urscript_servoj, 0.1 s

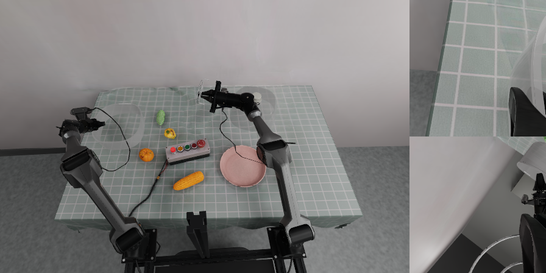R joints 12 147 -136 86 55 53, 574 34 168, 36 93 -12, -82 24 -52, 4. L joints 33 132 -106 -43 39 59, 518 544 51, 67 -1 -74, 5 -100 6, 6. Camera -107 10 884, 54 1 -84, -2 -100 -2
servoj([0.2177, 2.5712, -2.3783, 1.5077, 0.9553, 0.9208]) # right
rq_move(244) # right
servoj([0.5819, 2.3103, -1.8508, -0.7546, 0.6777, 1.0228]) # left
rq_move(240) # left

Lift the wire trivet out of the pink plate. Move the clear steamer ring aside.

servoj([0.2175, 2.5735, -2.3782, 1.5053, 0.9560, 0.9230]) # right
rq_move(255) # right
servoj([0.5807, 2.3078, -1.8472, -0.7545, 0.6766, 1.0229]) # left
rq_move(178) # left
